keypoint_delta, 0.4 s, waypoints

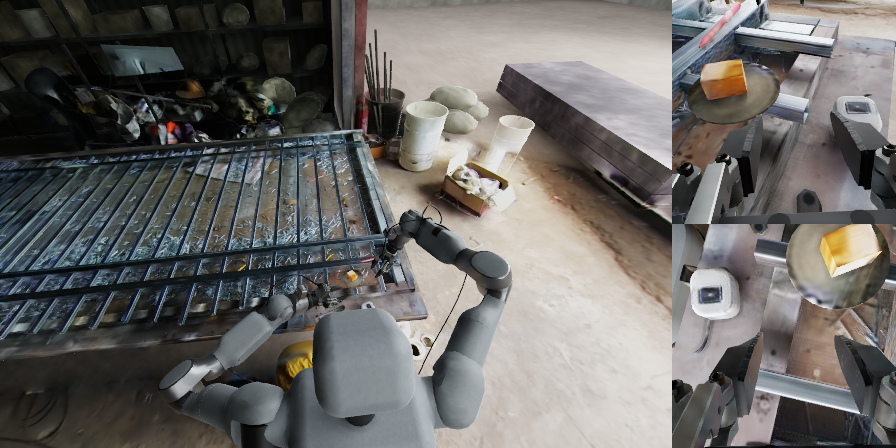R 141 1013 687, -43 89 -15, -32 0 95, 50. L -3 1040 600, 78 44 44, 49 0 -87, 45. Camera 1153, -2 71 70, 100 3 0

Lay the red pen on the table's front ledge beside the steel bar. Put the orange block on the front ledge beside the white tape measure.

R509496567513510522527509501 L518503539504489516478489529
